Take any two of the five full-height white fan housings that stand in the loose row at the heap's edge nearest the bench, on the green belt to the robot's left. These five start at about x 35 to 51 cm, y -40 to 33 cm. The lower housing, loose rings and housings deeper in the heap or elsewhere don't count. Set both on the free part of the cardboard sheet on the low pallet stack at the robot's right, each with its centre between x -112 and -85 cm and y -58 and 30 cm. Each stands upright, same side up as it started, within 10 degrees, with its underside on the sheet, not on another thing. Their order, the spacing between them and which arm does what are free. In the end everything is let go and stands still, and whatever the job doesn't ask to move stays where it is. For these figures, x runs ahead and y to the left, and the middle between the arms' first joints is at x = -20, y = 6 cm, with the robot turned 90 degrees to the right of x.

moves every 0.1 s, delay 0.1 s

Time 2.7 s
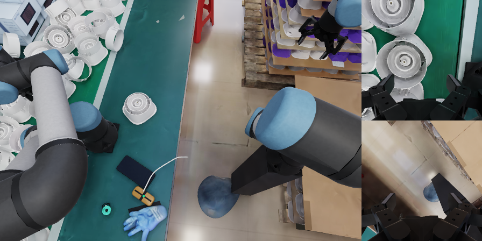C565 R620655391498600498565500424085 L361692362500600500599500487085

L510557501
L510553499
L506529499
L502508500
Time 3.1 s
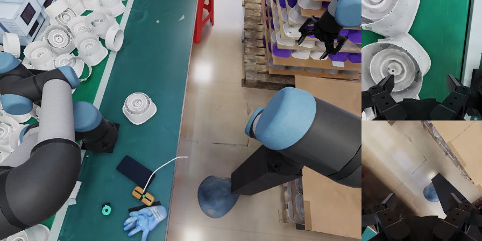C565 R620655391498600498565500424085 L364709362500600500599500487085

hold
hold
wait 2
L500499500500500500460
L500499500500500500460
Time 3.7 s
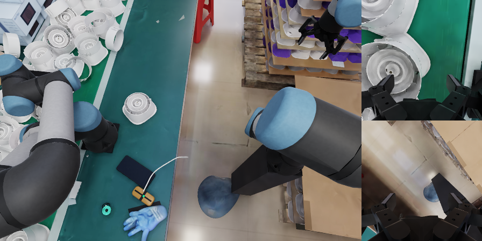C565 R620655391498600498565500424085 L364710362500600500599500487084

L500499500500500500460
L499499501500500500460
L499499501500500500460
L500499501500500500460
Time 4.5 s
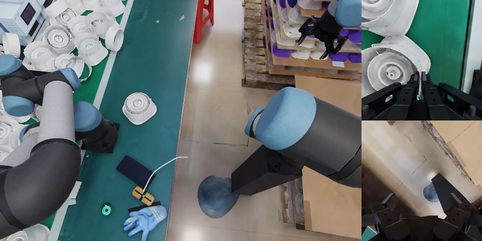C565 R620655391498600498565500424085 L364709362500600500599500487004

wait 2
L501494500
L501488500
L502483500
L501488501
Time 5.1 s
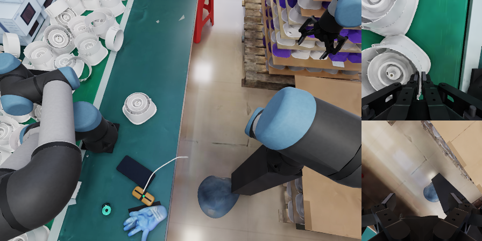C565 R620655391498600498565500424085 L365707362500600500599500487004

L501487501
L501486501
L501482501
L501482501
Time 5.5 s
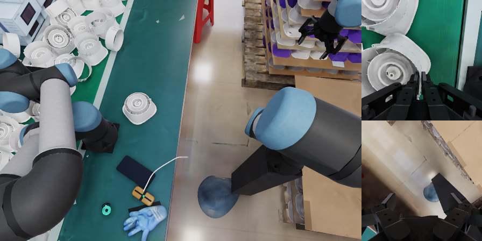C565 R620655391498600498565500424085 L365702362500600500599500487004

L501482501
L502482501
L502483501
L501482501
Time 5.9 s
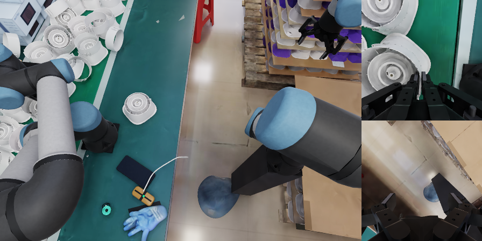C565 R620655391498600498565500424085 L365696362500600500599500487004

L501488501
L501488501
L501487500
L500482500
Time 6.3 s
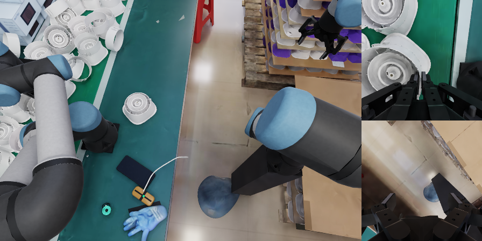C565 R620655391498600498565500424085 L366692362500600500599500487004

L500482500
L501482501
L501482500
L501482501
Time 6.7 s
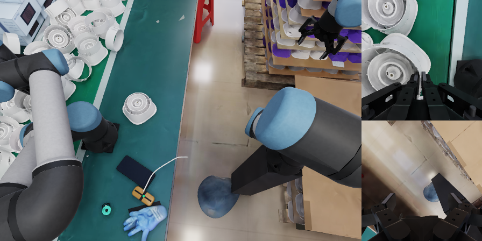C565 R620655391498600498565500424085 L366686362500600500599500487004

L500482500
L500488501
L500494500
hold
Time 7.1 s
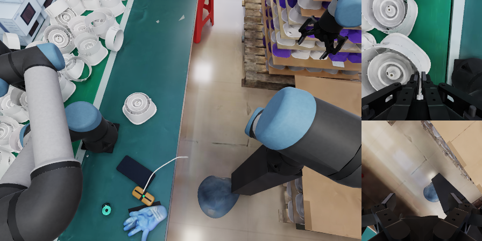C565 R620655391498600498565500424085 L366681362500600500599500487004

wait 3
L501498505500501500496
L502494517500503500496
L506489534500506500496
L512484553500509500496
L522481569500512500496
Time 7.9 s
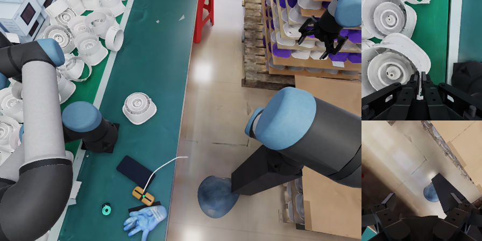C565 R620655391498600498565500424085 L368678369500600500598500483004

L534480582500514500496
L549481590500516501496
L566484592500517501496
L583487589499518500496
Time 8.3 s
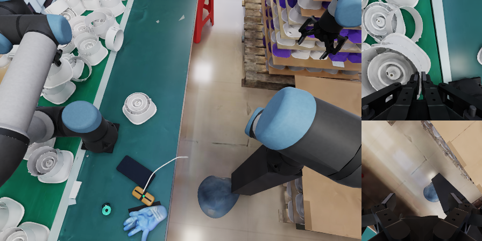C565 R620655391498600498565500424085 L381671398500600501594500465004

L598491581499517500496
L607495569500517500496
L611500554500515500496
L606503538500514500496
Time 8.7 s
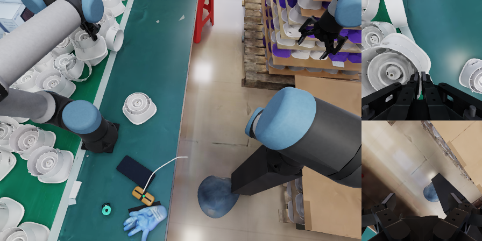C565 R620655391498600498565500424085 L416668425500600500584500446004

L594505525500511500496
L574505514500509500496
L547505507500506500496
L522503503
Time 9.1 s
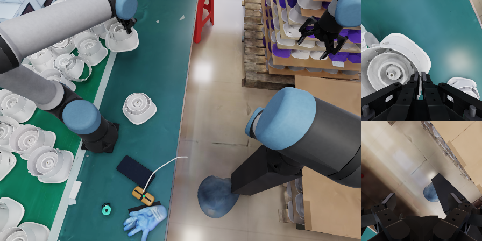C565 R620655391498600498565500424085 L447669434500600500576500435004

L506501501
hold
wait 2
L516510502500501500496
L553534502500505500496
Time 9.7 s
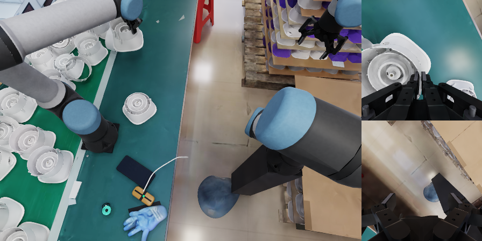C565 R620655391498600498565500424085 L451670434500600500575500434004

L597565495500511500496
L622587479500514501496
L582562479500510501496
L567555472500508501496
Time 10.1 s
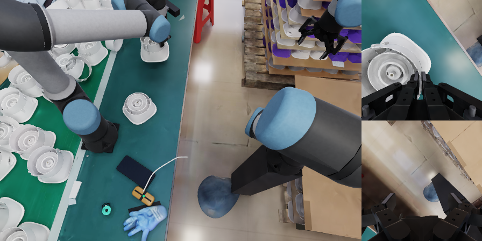C565 R620655391498600498565500424085 L483691431500600500566500425004

L543539477500506500496
L536534480499505501496
L507511493
L498503499
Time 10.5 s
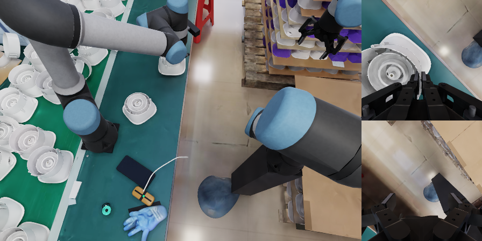C565 R620655391498600498565500424085 L499703424500600500561500421004

L498502499
L499502499
L499501499
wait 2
R500500500500500500460 L499502500
R500500500500500500460 L499503500
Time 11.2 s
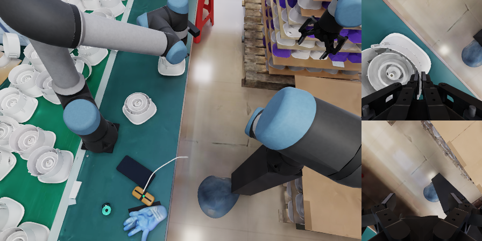C565 R620655391498600498565500424084 L498704424500600500561500421004

R500500500500500500460 L499503500
R500500500500500500470 L500503500
R500500500500500500484 L500504500
L500504500
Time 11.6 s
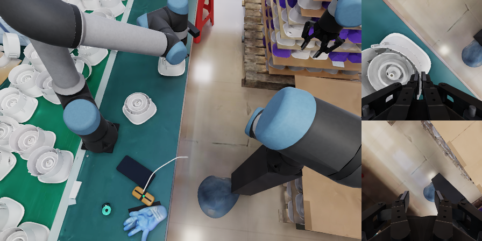C565 R620655391498600498565500424040 L498705424500600500561500421004

L499504500
L499503500
L499503500
L499502500
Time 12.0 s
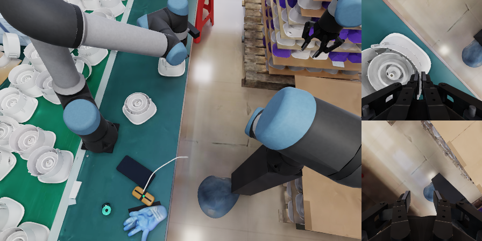C565 R620655391498600498565500424039 L498706424500600500561500421004

hold
hold
hold
hold
L500500500500500500535
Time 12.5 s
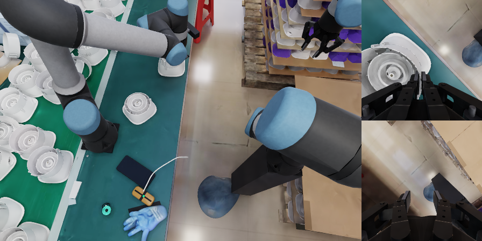C565 R620655391498600498565500424039 L498706424500600500561500421004

L500500500500500500535
L500494500500500500535
L500488500500500500522
L500482500500500499510
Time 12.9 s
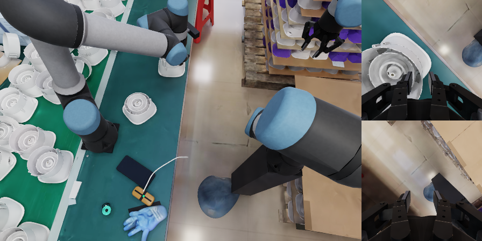C565 R620655391498600498565500424039 L498705424499600500561500421033

L501481500
L502480501
L502480501
L502479501
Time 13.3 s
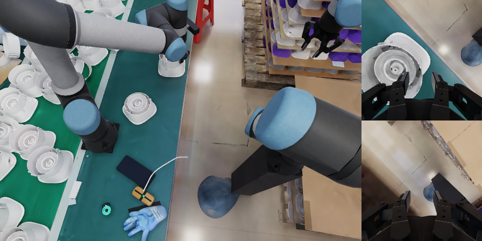C565 R620655391498600498565500424039 L498700424500600499561500421038

L501482501
L502488501
L502494501
L502496501
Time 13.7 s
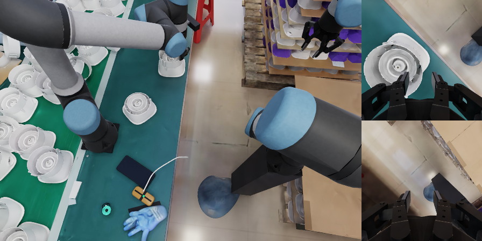C565 R620655391498600498565500424039 L498696424500600499561500421038

L502496501
L501497500
L501498500
hold
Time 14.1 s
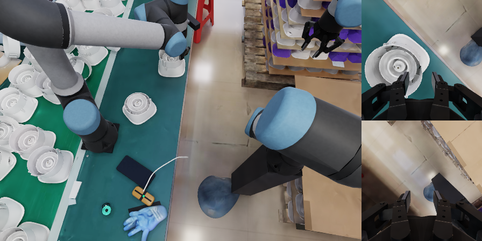C565 R620655391498600498565500424039 L498695424500600500561500421038

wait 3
L495500502
L480498510500497500500
L458496520500494501500
L434494528500490501500
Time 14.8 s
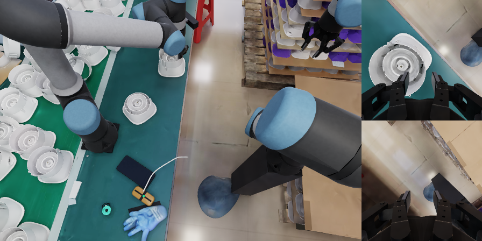C565 R620655391498600498565500424039 L495694426501600500562500422038

L412493531500488501500
L394493529500486500500
L379493522500484500500
L370494510500482500500
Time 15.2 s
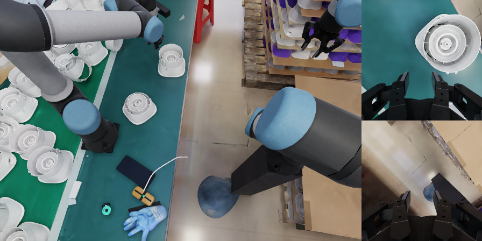C565 R620655391498600498565500424039 L464691437500600500574500432038

L365495496500481500500
L366497480500481500500
L372499465500481500500
L381501452500481500500
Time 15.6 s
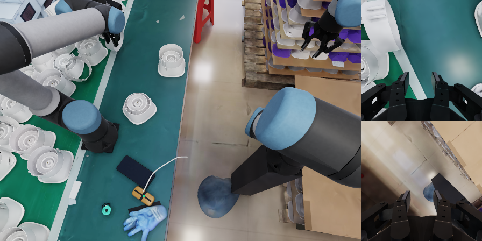C565 R620655391498600498565500424039 L416689435500600501587500451038

L394503443499481500500
L409504437499482500500
L426505436499484500500
L442506440500486500500
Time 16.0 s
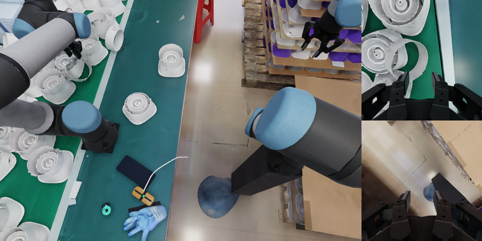C565 R620655391498600498565500424039 L379689416500600500596500473038

L456506448500489500500
L470506459500492500500
L483504473499495500500
L493503486
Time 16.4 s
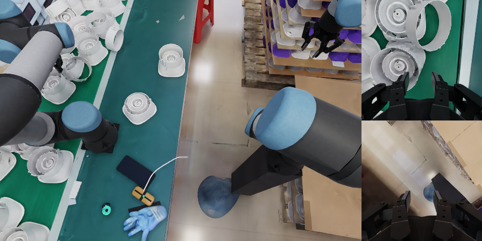C565 R620655391498600498565500424039 L364691399500600501599500486038

L498502495
L499502498
L499502498
L499502498
L500502498
hold
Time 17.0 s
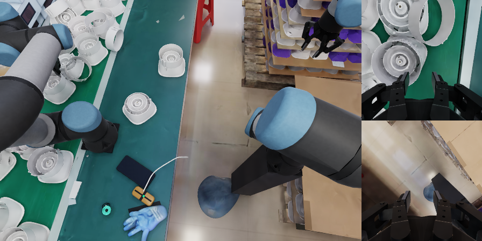C565 R620655391498600498565500424039 L363691397500600500599500487038

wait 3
L499512502
L499538504
L500560503
L501555499
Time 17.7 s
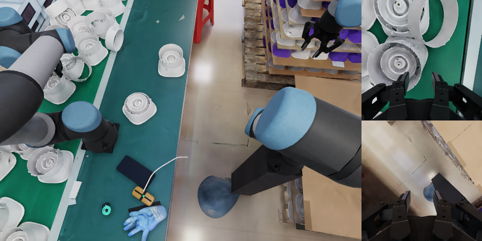C565 R620655391498600498565500424039 L363699398500600500599500487038

L501529498
L501508500
hold
hold
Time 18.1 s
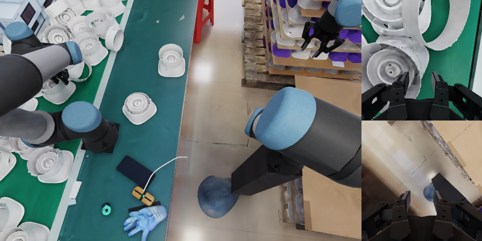C565 R620655391498600498565500424039 L363710397500600500599500487038

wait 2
R498500503
R493500511
R485500524
R474501537
R461504547500501499500
R446508555
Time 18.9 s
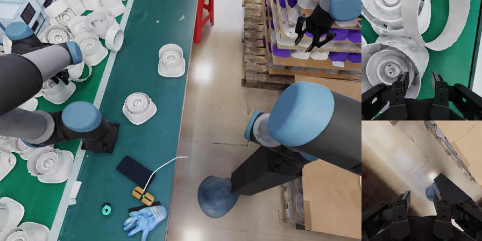C565 R613656400498600498565500424039 L363710397500600500599500487038

R431512559500502499500
R415517559
R399523554501501499500
R384530545
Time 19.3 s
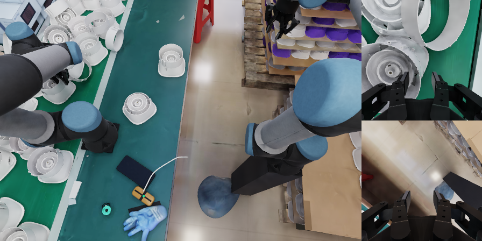C565 R588661421499600498563499423039 L363710397500600500599500487038

R374536533501501499500
R369540518
R370542504501502500500
R377542491
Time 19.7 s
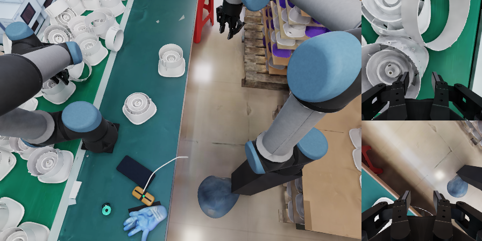C565 R544674432500600499563499422039 L363710397500600500599500487038

R390540483
R408536478
R430528479500501500500
R456518485
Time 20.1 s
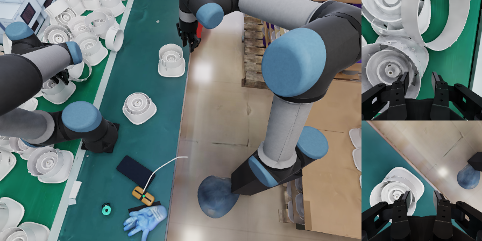C565 R506688426500600499562499421039 L363710397500600500599500487038

R480508493
R494502499
hold
hold
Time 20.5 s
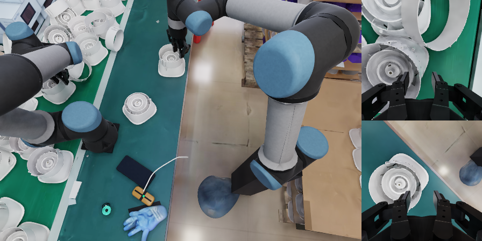C565 R498691423500600499561499421039 L363710397500600500599500487038

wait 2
R498516501
R498546501
R499559500
R500541498
R500513498
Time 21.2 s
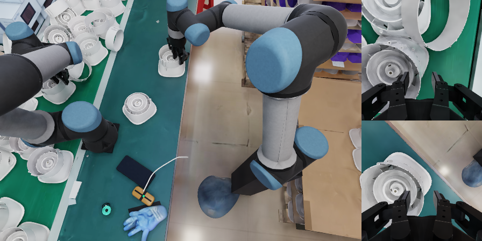C565 R498705424500600500561500421039 L363710397500600500599500487038

hold
hold
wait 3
R500500500500500500461 L500500500500500500462
R500500500500500500461 L500500500500500500462
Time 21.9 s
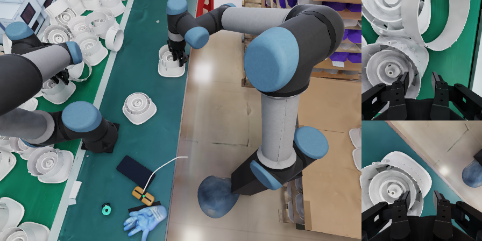C565 R498707423500600499561500421037 L363710397500600500599500487037

R500500500500500500464 L500500500500500500463
R500500500500500500478 L500500500500500500478
R500500500500500500492 L500499500500500500493
hold
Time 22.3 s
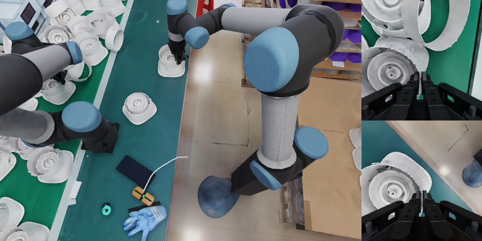C565 R498707423500600499561500421003 L363710397500600500599500487004

R501494500 L500494498
R502488501 L500489497
R502483502 L500485496
R502481503 L500485496
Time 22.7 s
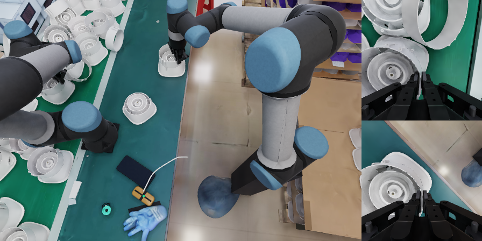C565 R498705423500600499561499421003 L363707397500600500599500487004

R502480504 L499485496
R503480504 L499484496
R503482505 L499486497
R504483505 L500485498
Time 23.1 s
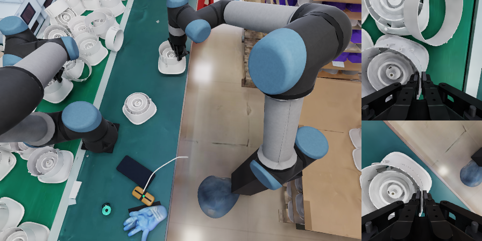C565 R499699423500600499561499421003 L363702396500600500599500487004

R505482506 L500484498
R506481507 L500482498
R507481507 L500482499
R507482507 L501483499
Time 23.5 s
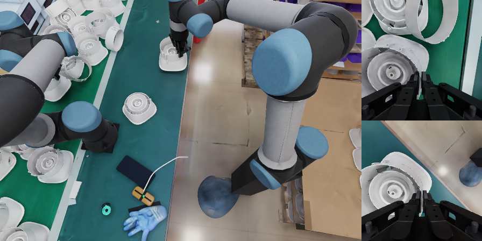C565 R500694424500600499561499421003 L363697395500600500599500487004

R507482507 L501482499
R506481507 L501483499
R506482507 L501484499
R506483507 L501485499
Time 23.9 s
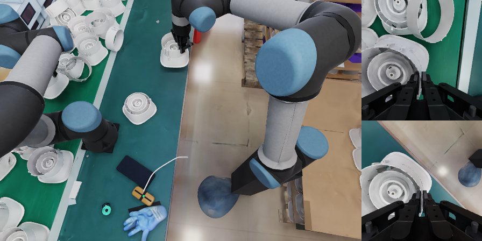C565 R503689425500600499561499421003 L364691395500600500599500487004

R507483508 L501484499
R508482508 L500482500
R508481508 L501482500
R508481508 L501482500
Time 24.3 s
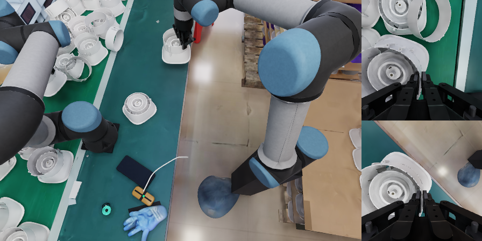C565 R505684427500600499561499421003 L364685395500600500599500487004

R508481508 L501483500
R508481508 L500483500
R507483507 L501484499
R505488506 L501490499
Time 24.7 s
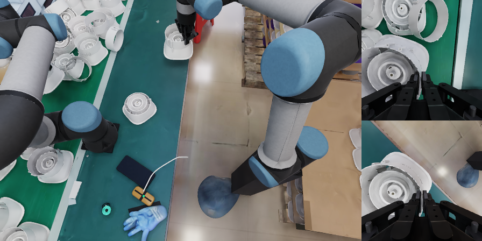C565 R507679429500600499561499421003 L364679395500600500599500487004

R503493504 L501495499
R501495503
R501495503
R501496503
